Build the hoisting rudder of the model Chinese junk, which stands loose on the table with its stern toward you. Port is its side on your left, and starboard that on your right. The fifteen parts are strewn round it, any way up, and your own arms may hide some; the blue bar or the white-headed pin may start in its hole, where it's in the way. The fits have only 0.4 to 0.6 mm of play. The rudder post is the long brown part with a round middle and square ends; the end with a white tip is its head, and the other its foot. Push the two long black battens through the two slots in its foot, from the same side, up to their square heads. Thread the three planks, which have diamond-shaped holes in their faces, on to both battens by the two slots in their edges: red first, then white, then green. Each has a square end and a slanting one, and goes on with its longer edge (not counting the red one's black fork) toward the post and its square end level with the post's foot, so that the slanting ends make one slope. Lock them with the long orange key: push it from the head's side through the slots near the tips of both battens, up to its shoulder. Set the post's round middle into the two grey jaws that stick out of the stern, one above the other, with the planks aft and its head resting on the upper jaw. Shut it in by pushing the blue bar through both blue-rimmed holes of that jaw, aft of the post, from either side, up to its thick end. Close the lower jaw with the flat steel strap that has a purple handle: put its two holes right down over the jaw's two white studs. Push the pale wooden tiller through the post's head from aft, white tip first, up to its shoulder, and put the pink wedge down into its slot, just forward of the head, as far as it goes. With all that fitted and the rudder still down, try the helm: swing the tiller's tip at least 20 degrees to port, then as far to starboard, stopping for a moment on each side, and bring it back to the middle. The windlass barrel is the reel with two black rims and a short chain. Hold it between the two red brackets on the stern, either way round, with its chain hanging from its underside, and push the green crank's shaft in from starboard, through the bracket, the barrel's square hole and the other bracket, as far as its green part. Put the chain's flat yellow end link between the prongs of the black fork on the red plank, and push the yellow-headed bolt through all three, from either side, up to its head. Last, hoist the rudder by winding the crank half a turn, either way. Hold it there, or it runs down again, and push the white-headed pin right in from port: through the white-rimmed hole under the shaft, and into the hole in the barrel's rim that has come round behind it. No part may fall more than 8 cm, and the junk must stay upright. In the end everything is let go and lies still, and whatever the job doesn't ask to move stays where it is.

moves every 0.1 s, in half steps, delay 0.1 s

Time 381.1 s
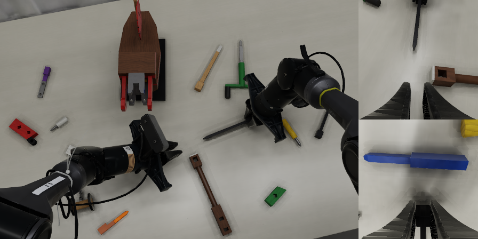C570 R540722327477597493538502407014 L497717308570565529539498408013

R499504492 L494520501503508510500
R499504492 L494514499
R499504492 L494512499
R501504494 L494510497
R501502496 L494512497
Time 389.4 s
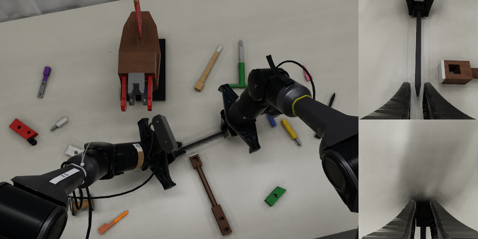C570 R525724320477597489539499408014 L499723310567568528538501407013

R483500494
R484500496
R482500496
R482500496
R482500496
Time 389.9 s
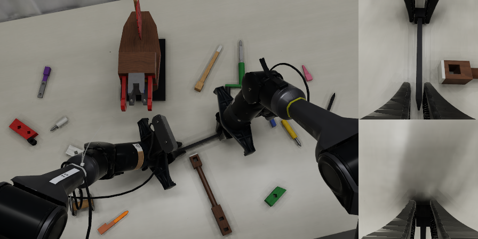C570 R522724319477597489539498408014 L499723310567568528538501407013

R482500498
R482500496
R480500495
R480500495
R480500497
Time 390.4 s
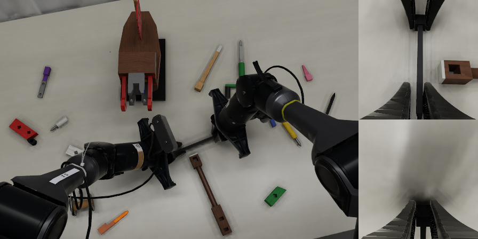C570 R520724317477597489539498408014 L499723310567568528538501407013

R480500497
R480500497
R478500497
R480500497
R480500499
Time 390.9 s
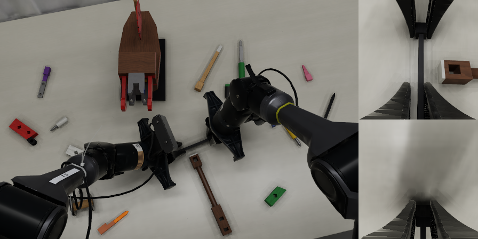C570 R517724316477597489539498408014 L499723310567568528538501407013

R480500499
R478500497
R482500498
R500500500
R500500500
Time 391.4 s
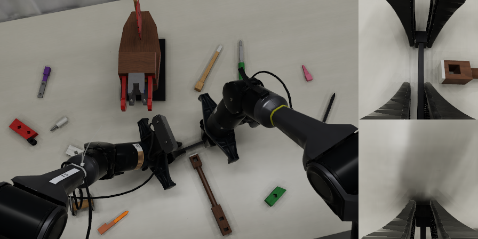C570 R514724315477597489539498408014 L499723310567568528537501407013

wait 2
R494500501
R492500503500500502490
R488500502
R482500500
R480500497
R478500497
R478500497
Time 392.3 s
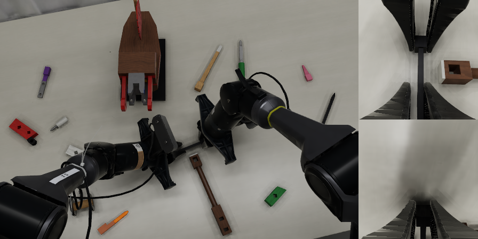C570 R512724314477597489539498408014 L499723310567568528537501407013

R478500497
R480500497
R482500500
R486500500
R490500503
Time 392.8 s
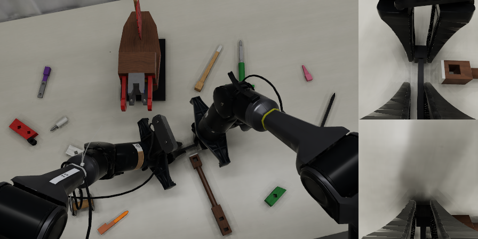C570 R509724313477597489539498408014 L499723310567568528537501407013

R492500503
R494500503
R496500503
R496500503
R496500503
hold
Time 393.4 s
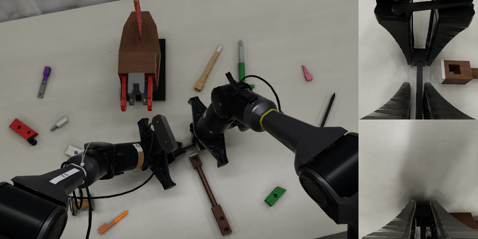C570 R508724313476597489539499408014 L499723310567568528537501407013

hold
hold
hold
R502500500500500502514
hold
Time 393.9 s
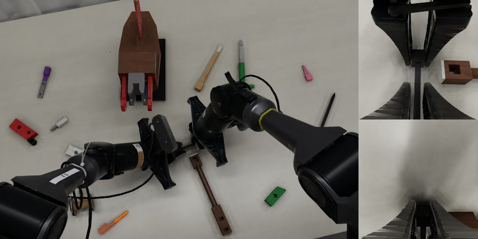C570 R508724313476597489539499408016 L499723310567568528537501407013

hold
R500500498500498500491
R500500498500498500490
R502500498500498500495
hold
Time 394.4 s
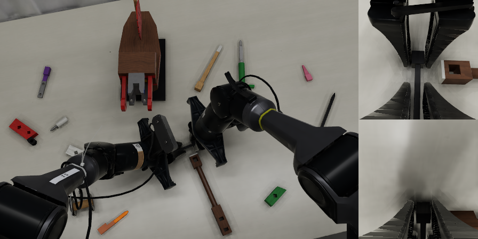C570 R508724313476596489539499408017 L499723310567568528537501407013

hold
hold
R504490501 L492494497
R506478501 L485486494
R521456507502498498500 L461470487508506501510
R534432517504498499500 L441460476514512504510
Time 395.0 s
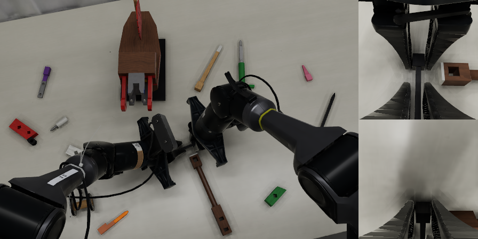C570 R508723313476596488540499408017 L497720310568568529537503407018

R573428530513488494500 L416450461529526506518
R605436542519478490500 L406442449545540508514
R629452545524468487508 L411448442551544509510
R642468537524464483508 L420454437551542509500
R646478525523460481507 L443466444541534508500
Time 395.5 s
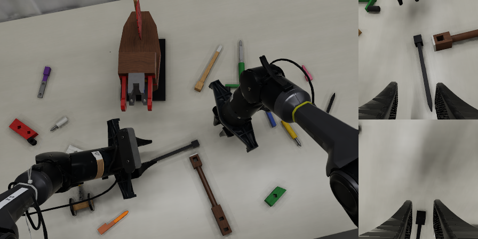C570 R527712320481598496552507415024 L479708303571562533516532407039

R647482520523460479500 L458476452531526506500
R647484514523458479505 L478488469518516502500
R646486509521456477500 L493498479506508501500
R645490501520454474500 L498502486
R646496495516454474500 L500504486
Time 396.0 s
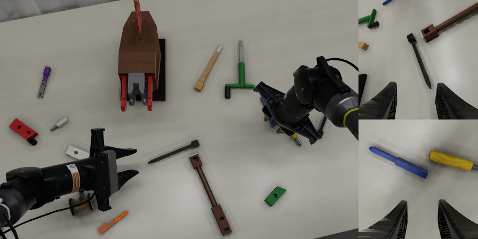C570 R557710320494600504575507434030 L474704298573559535505546412039

R631504489513456476500 L500504488
R617512487511460477500 L500504488
R584520491509470481500 L501502490
R557524497508478487500 L501502494
R530514504507488493500
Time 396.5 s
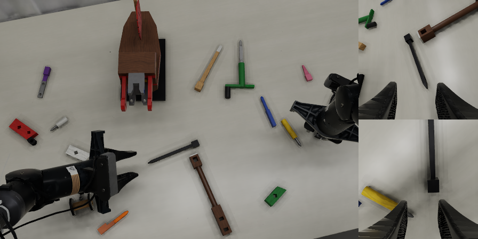C570 R577715316505600508589499454030 L474704297573559534504545411039

R515504506505494495500
R509500507
R507498505
R505498505
R505498505
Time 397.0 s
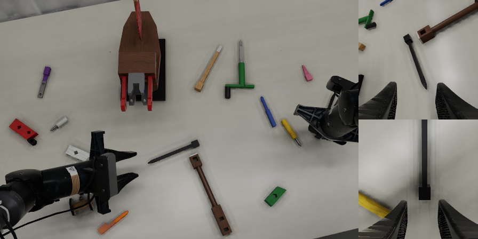C570 R579715317506599509590499457030 L474704297573559534504545411039

R505498505
R503498504
R501498504
hold
hold
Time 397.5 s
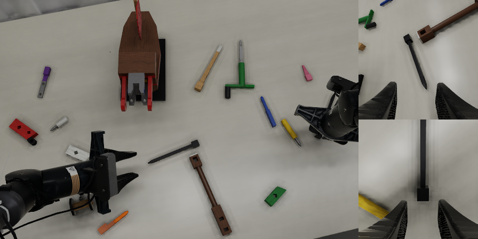C570 R579715317507599510590498457030 L474704297573559534504545411039

R503512504
R505524507
R503520506
R504522503502500500500
R502522500
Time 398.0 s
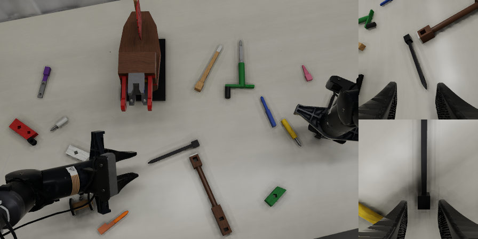C570 R579718319507599511590499457030 L474704297573559534504545411039

R502524498
R503520494
R503518492
R503518492
R501520494
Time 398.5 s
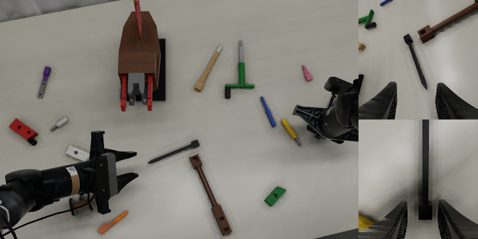C570 R580722319507599512590499457030 L474704297573559534504545411039

R501522494
R501518492
R501512492
R501506490
R501504490
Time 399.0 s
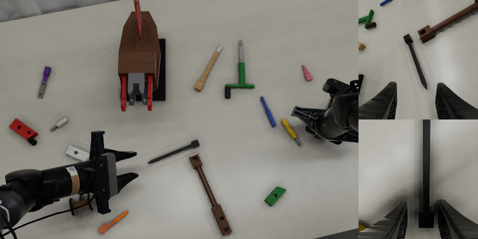C570 R580724320507599512590499457030 L474704297573559534504545411039

R501504490
R501504490
R501504492
R501502496
hold
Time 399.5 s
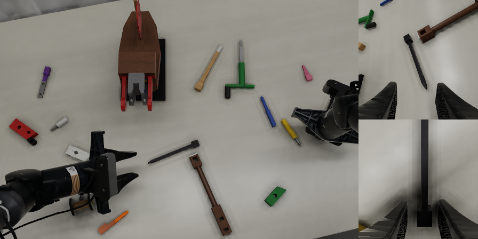C570 R580724319507599511590499457030 L474704297573559534504545411039

R501502496500500500476
R501502496500500500476
R498502498498500502490
R498502498498500502494
R498502498500500502494
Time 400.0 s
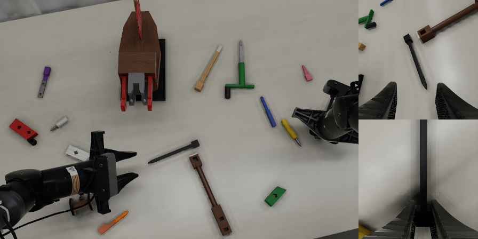C570 R580724319507599512590499457014 L474704297573559534504545411039

R498502498500500500494
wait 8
R500490498 L483486494502496498500
R500478500 L468474486504490497500
R493456525509480495490 L435460469503478492495
R483432554519460490490 L413452458504466486495
R469424585530440484490 L398444464508452485494
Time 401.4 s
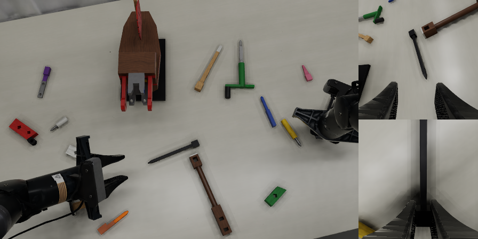C570 R580721320507599513593498463014 L464700293571556543517545413035

R458424601537428479490 L394440478512442485500
R450430606541424477490 L396432508519438492500
R443430607544422476490 L399426531526436499500
R434426602546422476490 L408414552530440504500
R424426599546422474490 L413408563531440508500
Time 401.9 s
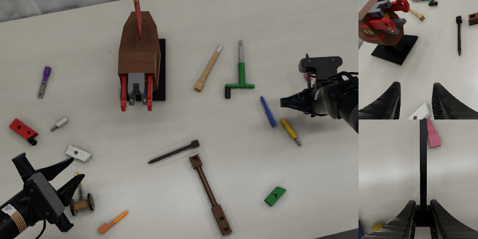C570 R571711338507591540598487513014 L444686294549545575551555434032

R415424592544422474490 L427394565531444506493
R408422587546424474490 L439380565532448504493
R401424578546424472490 L456366555529452494494
R396426569546426472490 L470362544526454485500
R389426560546426472490 L492362527516458470500
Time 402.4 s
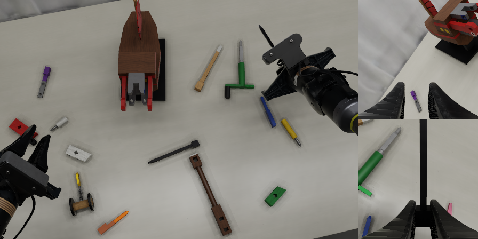C570 R554700353493577564575462554014 L434664305519529594567566466023

R382422553548428472490 L510366513508462459500
R377420542550428470490 L539394495489472446500
R373420532552430473490 L548424486479478445500
R411438520537452483490 L543458481474490456500
R408438512539452483490 L557488481459502460500
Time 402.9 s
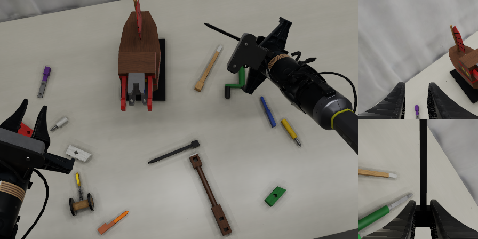C570 R532690360471560575534433566014 L440645307509530595589540479023

R394432506543448481490 L579502482447512459500
R375424498551438479490 L579518498441514462500
R364418488555434477490 L569532511440512468500
R364416476557436479490 L550532517451510477500
R367418468557436481490 L534526517462508483500
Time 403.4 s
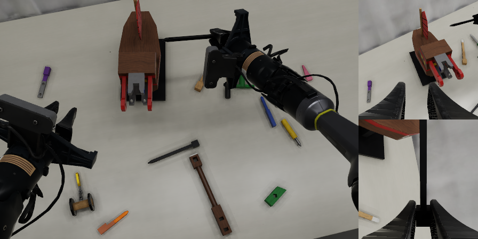C570 R511681359449544574498414550014 L453651307524559577594507466023

R371420457559438484490 L519510509479506491500
R374422447558440486490 L512498504493504495500
R379424436558442486490 L506490499
R382424430560444488490 L504488501
R387426420560444492490 L504488501
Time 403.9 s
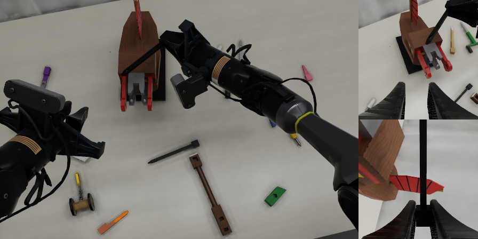C570 R487670348424528559472404509014 L455654308527566571593500464023

R393428413559444494490 L504488499
R402430404557448495490 L504490499
R407432399557450497490 L502494498
R420436403550456501490 L502496500
R432436408544460502490
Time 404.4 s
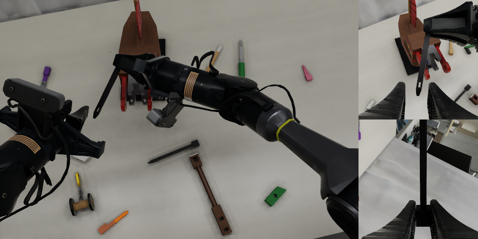C570 R468661330407515534472411464014 L455652309528565571593500464023

R449444427532472502490
R463448443524480505490
R480456467515490506490
R490456483511494508490
R495458491507498507490
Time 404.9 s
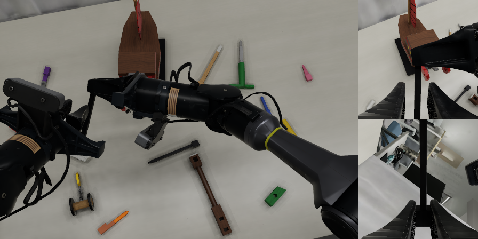C570 R461659320404513523477417450014 L455652309528565571593500464023

R497458494507498507490
R497458494507498507490
R497458494507498507490
R497464496505498507490
R499478496
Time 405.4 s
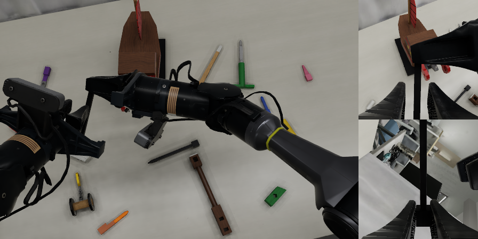C570 R461654320403510523479418447014 L455652309528565571593500464022

R498492498
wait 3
L503506506
L506512513
L506512513
L506514517
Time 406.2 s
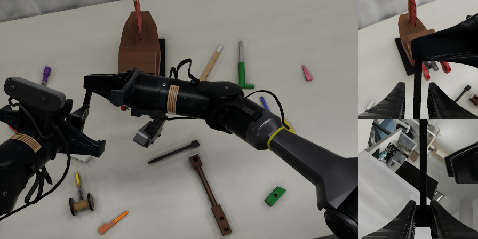C570 R460653320403509522480418447014 L455653310528565571593500464022

L508514517
L508516517
L508516517
L506516515
L506516515
